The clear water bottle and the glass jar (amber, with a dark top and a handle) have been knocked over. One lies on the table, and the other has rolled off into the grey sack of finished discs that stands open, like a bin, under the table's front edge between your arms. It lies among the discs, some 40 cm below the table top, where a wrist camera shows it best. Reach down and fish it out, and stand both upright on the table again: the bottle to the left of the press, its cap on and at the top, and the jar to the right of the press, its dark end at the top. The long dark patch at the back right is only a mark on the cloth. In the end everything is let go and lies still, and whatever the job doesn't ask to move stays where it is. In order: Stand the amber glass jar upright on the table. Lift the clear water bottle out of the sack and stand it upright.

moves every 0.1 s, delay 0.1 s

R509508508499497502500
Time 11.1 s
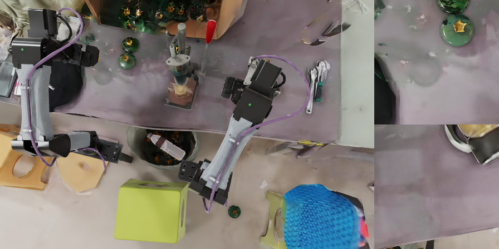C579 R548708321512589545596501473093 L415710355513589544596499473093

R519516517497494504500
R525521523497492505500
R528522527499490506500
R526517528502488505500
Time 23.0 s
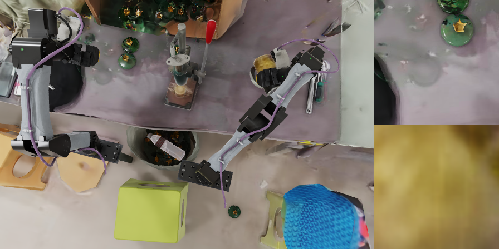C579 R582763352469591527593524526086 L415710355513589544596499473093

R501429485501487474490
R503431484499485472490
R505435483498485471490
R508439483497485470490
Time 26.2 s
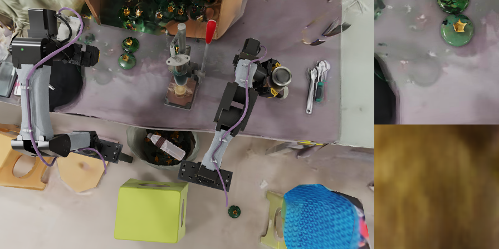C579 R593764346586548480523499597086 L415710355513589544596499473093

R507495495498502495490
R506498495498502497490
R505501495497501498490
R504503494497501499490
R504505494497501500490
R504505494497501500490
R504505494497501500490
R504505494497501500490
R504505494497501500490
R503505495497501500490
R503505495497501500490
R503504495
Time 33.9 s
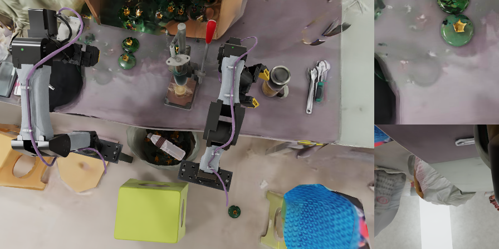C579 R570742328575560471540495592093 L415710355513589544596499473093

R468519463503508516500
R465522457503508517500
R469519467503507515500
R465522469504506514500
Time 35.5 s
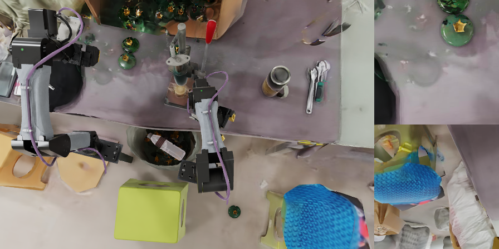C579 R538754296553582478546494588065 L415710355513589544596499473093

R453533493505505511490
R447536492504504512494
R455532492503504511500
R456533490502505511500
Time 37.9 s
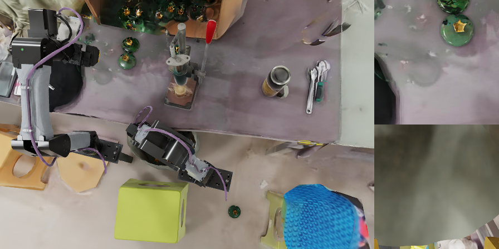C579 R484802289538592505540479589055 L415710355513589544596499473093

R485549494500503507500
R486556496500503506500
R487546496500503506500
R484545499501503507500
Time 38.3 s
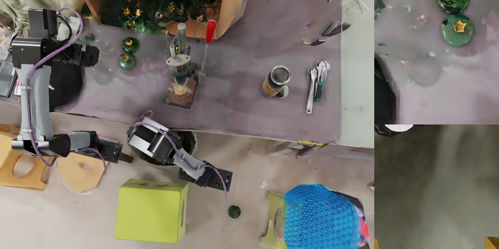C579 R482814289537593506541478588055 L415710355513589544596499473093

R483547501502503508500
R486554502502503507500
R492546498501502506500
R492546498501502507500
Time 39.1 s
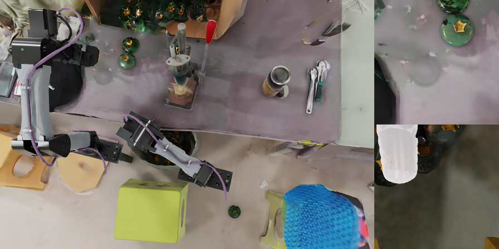C579 R477838294531594512544475586055 L415710355513589544596499473093

R496548497499504508538
R497553497499504509521
R501546493498503507500
R500541490498502507500
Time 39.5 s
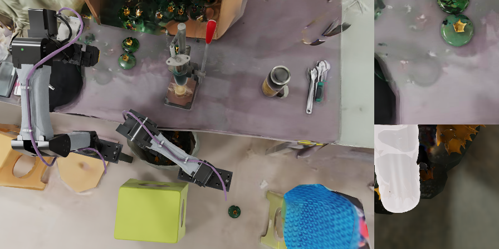C579 R476850297527595513548474584093 L415710355513589544596499473093

R498537488497502508500
R498535488497502508500
R501532485496502507500
R503528484495502506500
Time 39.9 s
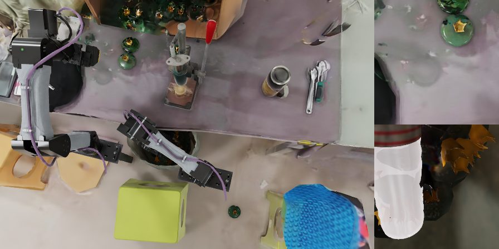C579 R475858298524596515550474583093 L415710355513589544596499473093

R502525483495501506500
R503524483495501506500
R503523482494501505500
R504523481494501505500
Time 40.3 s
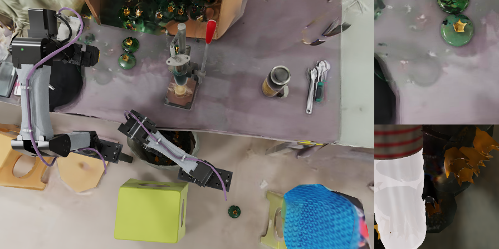C579 R475862299522596517551474582093 L415710355513589544596499473093

R504523481494501505500
R504520481493501505500
R505518480493501504500
R505515480493501504500
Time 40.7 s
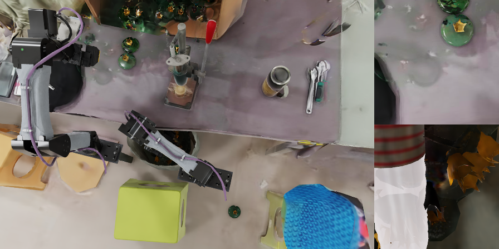C579 R475864299521596517551474582093 L415710355513589544596499473093

R505514480493501504500
R506514479493501504500
R506514479493501504500
R506514479493501504500
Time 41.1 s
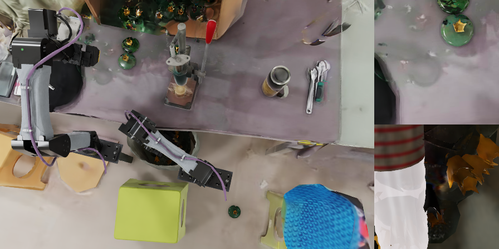C579 R474864299521596517551474582093 L415710355513589544596499473093

R506514478493501503500
R507514478492501503500
R507512480493501503500
R503509483494501503500
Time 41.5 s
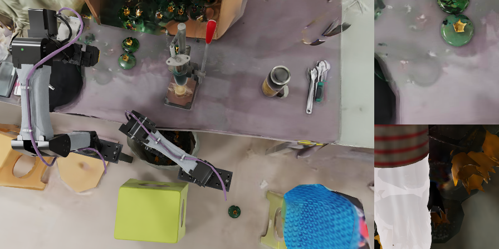C579 R475866298521597516552475582093 L415710355513589544596499473093

R503509484495501503500
R504509484494501503500
R504508484494501503500
R504508484494501503500
R504508484495501502500
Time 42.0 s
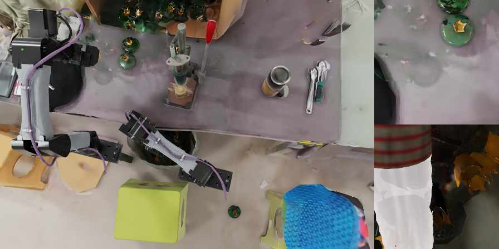C579 R475866298520597516552476582093 L415710355513589544596499473093

R504508485495501502500
R504508484495501502500
R505508484495501502500
R505508484495501502500
R505508484495501502500
R503523484498501500500
R502538483501501498500
R501546484503501497500
R500533488504500497500
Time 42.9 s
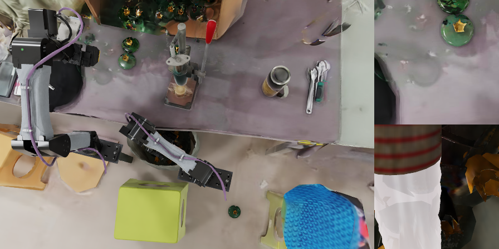C579 R475873296521597515552476582093 L415710355513589544596499473093

R502524494504501498500
R505521498503501498500
R507522498
R510521495
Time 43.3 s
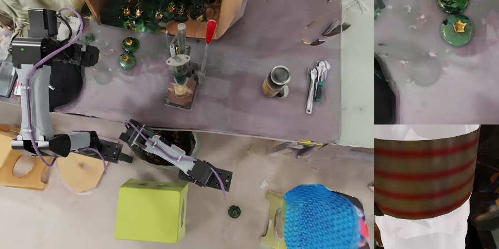C579 R473881295521596520552472581093 L415710355513589544596499473093

R511515494
R510513494
R509511495
R510512495
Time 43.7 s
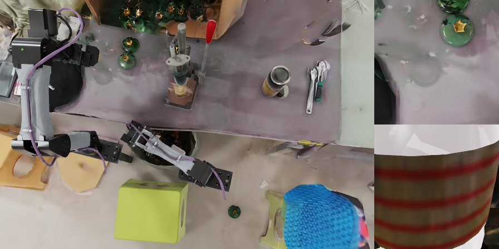C579 R473886296521596520552472581093 L415710355513589544596499473093

R511512495
R512512495
R512511495498501497500
R511508494498500497500
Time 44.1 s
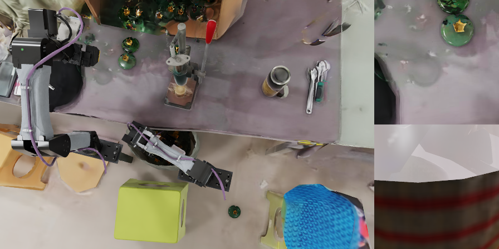C579 R473889296521596521552471580093 L415710355513589544596499473093

R511505494498500497500
R512503492498500497500
R512503492498500497500
R512503492498500497500
R512503492498500497500
R512503492498500497500
R511503493498500497500
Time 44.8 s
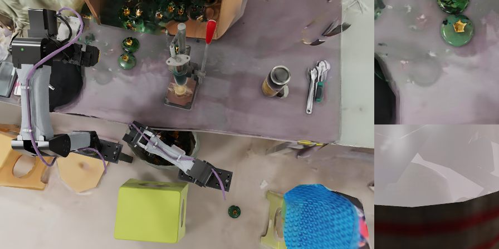C579 R473890296521596521553471580093 L415710355513589544596499473093

R509503494
R505501497
R504500497
R503500498
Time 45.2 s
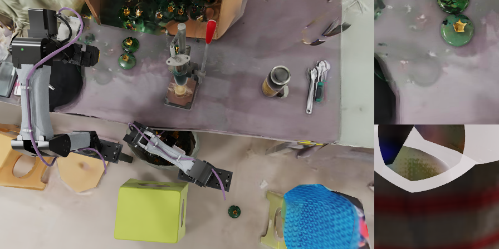C579 R475890295522596520552471580093 L415710355513589544596499473093

R503500498
R502500498
R503500498
R502500498
R502500498
R503500498
R503500498
R503500498
R503500498
R503500498499500499460
R503500498499500499460
R502500498499500499460
R501500497498500500460
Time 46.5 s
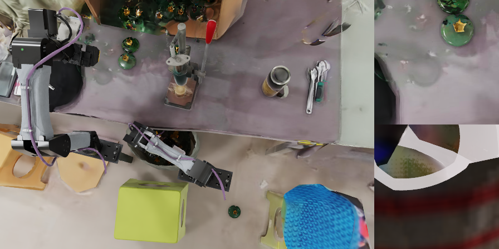C579 R475890296522595521552471580059 L415710355513589544596499473093

R502500497498500500460
R502500497498500499460
R501500497
R501500497
R502500496
R503500496
R503500496
R503500496
R503500496
R503500496
R503500496
R502500496
R502500496
R502500496
R503500496
R501485498500500499490
R499470500501499498490
R499453506501498498490
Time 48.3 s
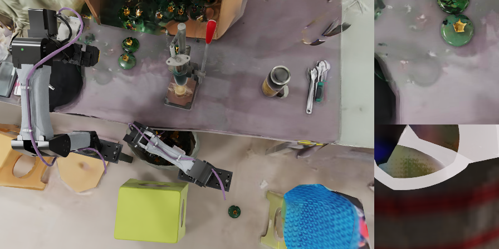C579 R477890295523595520552471580058 L415710355513589544596499473093

R491439518502497499490
R487427520500494499490
R487422519499491500490
R486418512497488501490
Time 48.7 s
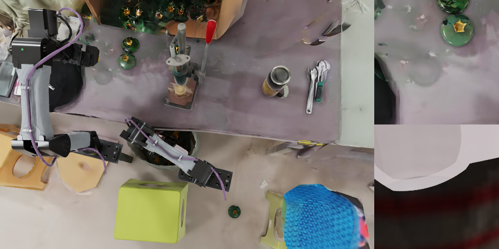C579 R479874295526595518550471582058 L415710355513589544596499473093

R486417504495485501490
R486419497493484502490
R486421493492484502490
R488424490491486503490
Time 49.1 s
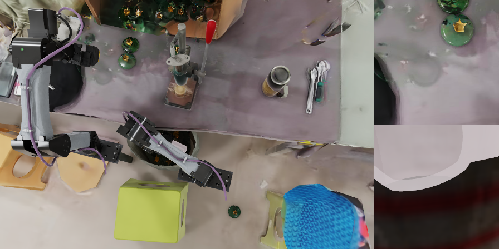C579 R477850296523596516541476588058 L415710355513589544596499473093

R490425488491487503490
R491427487492489504490
R492429486492491504490
R493432485493494505490
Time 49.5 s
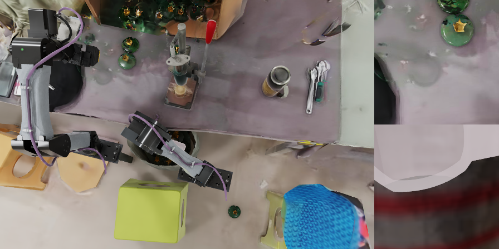C579 R475828293519598511533483593058 L415710355513589544596499473093

R491434486495497506490
R493453488496498505490
R497472490497498502490
R499488492497498501490
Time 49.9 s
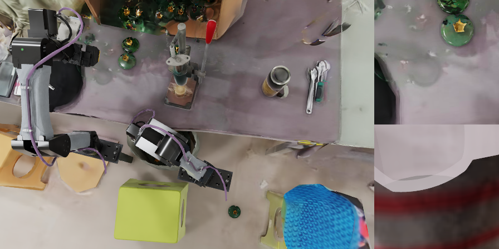C579 R472811291513599508532488594058 L415710355513589544596499473093

R500492494
R496492496
R493492498500499503490
R493492499500499503490
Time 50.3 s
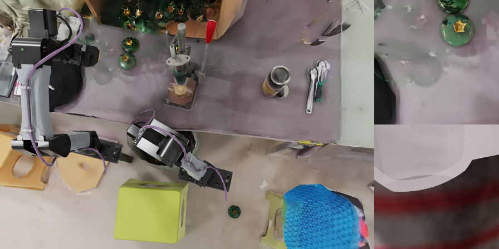C579 R474811289515599505532490594058 L415710355513589544596499473093

R493492499500499503490
R492492500501498503490
R492492500501498504490
R492492500501499504490
R492492500501499504490
R491492500501499504490
R491492500501499504490
R484471497502502508490
R477451495502505512490
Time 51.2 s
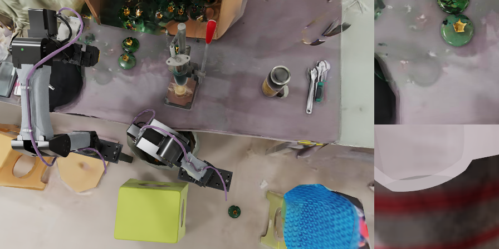C579 R474810289516599505532490594058 L415710355513589544596499473093

R470433498506509518490
R466425502509512521490
R469430508512514521490
R472435512513515520490
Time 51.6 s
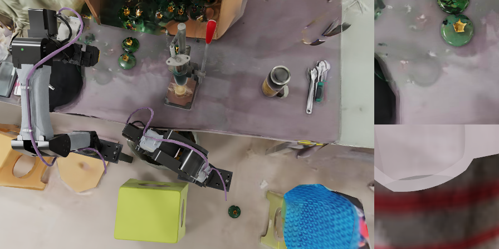C579 R468794289503599511540489591058 L415710355513589544596499473093

R471439519516515520490
R469438527520515522490
R466438533523514523490
R465437538526514524490
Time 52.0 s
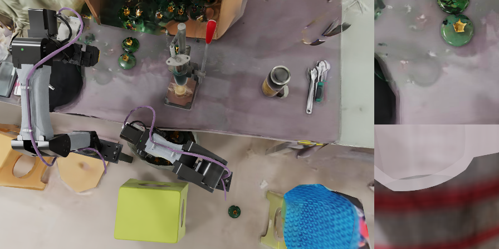C579 R466782290494598520553486584058 L415710355513589544596499473093

R465437541527514525490
R465435542529515525490
R466442537525511523490
R463439540527511525490
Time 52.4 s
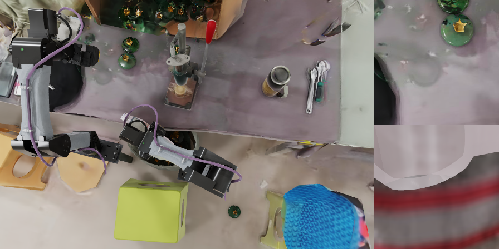C579 R465774296491593535563478574058 L415710355513589544596499473093

R463445535523508524490
R461438540527510527490
R462441536525508526490
R463444532522506525490
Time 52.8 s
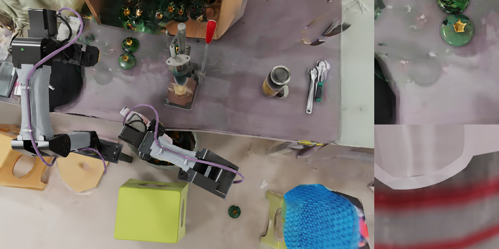C579 R464771300490589544569474568058 L415710355513589544596499473093

R463440536525508526490
R465443533523507524490
R465436539528511527490
R466439535526509526490
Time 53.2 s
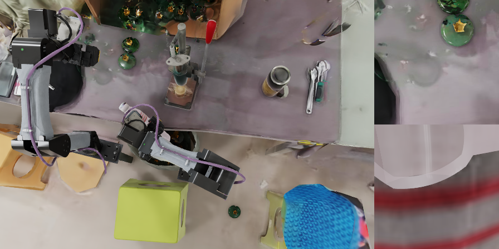C579 R463768304489585552572471563058 L415710355513589544596499473093

R467442531523507525490
R468438534526509526490
R470441531524508525490
R470435537529512527490
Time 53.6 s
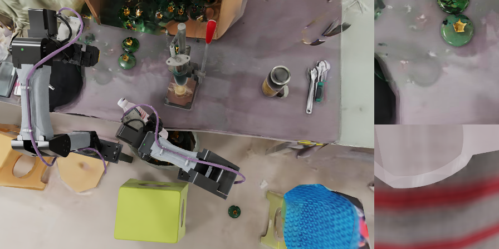C579 R461766307488579560576469557058 L415710355513589544596499473093

R472439533526510526490
R473436537529513527490
R475434539531515528490
R476438535529514526490
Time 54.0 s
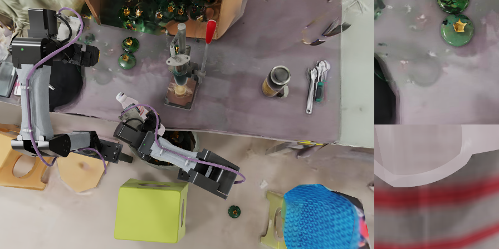C579 R459761312487571569581468549058 L415710355513589544596499473093

R478439537530515527490
R480440538531517527490
R482439541533520529490
R484437543535521531490
